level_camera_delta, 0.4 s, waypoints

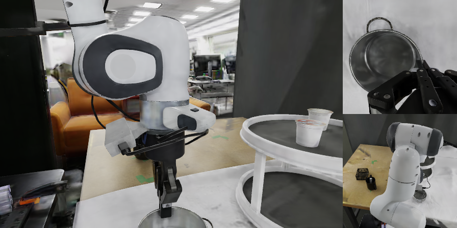R -12 278 365, 0 100 -5, -27 5 96, 4. Camera 331, 0 23 97, 100 0 0

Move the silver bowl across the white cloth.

R498509503500501499531
